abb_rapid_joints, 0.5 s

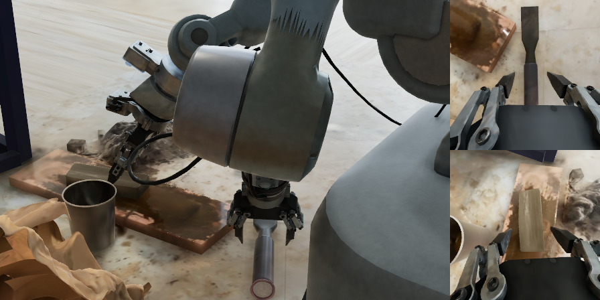R joints -32 76 -42 70 71 -28 40, 499 29 54, 48 16 -86, 30 -95 0, 83. L joints 72 -50 26 -103 -13 39 0, 187 46 39, 22 -36 -90, -86 -51 -1, 66. Camera -318 885 697, 51 -73 -46, -82 -57 0
T_ROB_R: MoveAbsJ [-32.2,75.5,-41.9,69.7,71.1,-27.7,40.3], vmax, fine, tool0;
T_ROB_R: g_MoveTo 82.6;
T_ROB_L: MoveAbsJ [72.1,-49.9,26.2,-103.0,-12.7,39.1,0.2], vmax, fine, tool0;
T_ROB_L: g_MoveTo 66.5;

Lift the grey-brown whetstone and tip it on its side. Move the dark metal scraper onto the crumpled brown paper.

T_ROB_R: MoveAbsJ [-29.0,77.1,-46.8,64.3,74.0,-24.1,38.1], vmax, fine, tool0;
T_ROB_R: g_MoveTo 82.5;
T_ROB_L: MoveAbsJ [70.6,-52.2,27.3,-99.1,-12.2,37.7,0.5], vmax, fine, tool0;
T_ROB_L: g_MoveTo 65.6;
